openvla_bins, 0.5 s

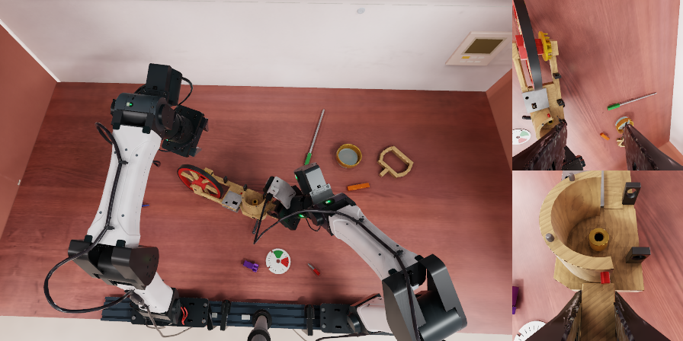R 47 109 859, -61 16 78, 44 -75 50, 20. L -136 -79 743, 27 8 96, 36 -93 -3, 43. Camera 934, -1 -38 -93

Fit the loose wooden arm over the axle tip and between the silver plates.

131 137 135 144 129 116 0 128 128 128 128 128 128 119
